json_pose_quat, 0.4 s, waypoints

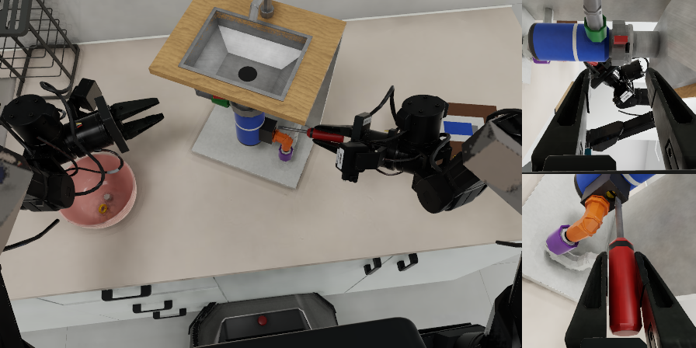R 399 -138 141, 55 77 -33, 68 -18 71, 18. L 452 150 193, 31 -95 -3, 2 -2 100, 37. Camera 54 20 763, 41 -6 -91, -14 -99 0
{"right": {"position": [0.399, -0.138, 0.141], "rotation": [0.027, -0.505, -0.639, -0.580], "gripper": 0.018}, "left": {"position": [0.452, 0.150, 0.193], "rotation": [0.689, 0.707, 0.118, 0.106], "gripper": 0.037}}

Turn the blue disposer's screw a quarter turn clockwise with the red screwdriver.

{"right": {"position": [0.397, -0.137, 0.137], "rotation": [0.029, -0.508, -0.639, -0.577], "gripper": 0.003}}
